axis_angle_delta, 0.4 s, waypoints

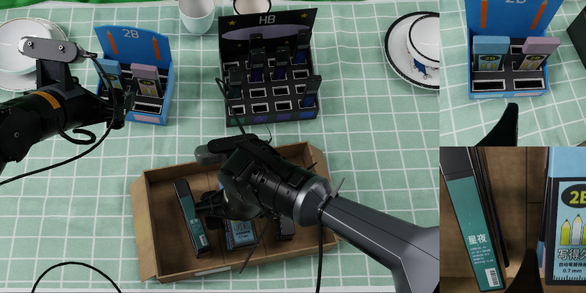R 215 -22 88, 2 3 -100, 21 -98 -3, 63. L 354 184 223, 61 -29 -74, -25 -95 17, 81. Camera 4 -2 851, 39 2 -92, 1 -100 -1

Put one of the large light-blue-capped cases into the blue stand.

right position: -0.3 -0.2 -3.8; rotation: -0.81 0.53 -0.27 1.9; gripper: 6.3
left position: 0.0 0.0 0.0; gripper: 8.1
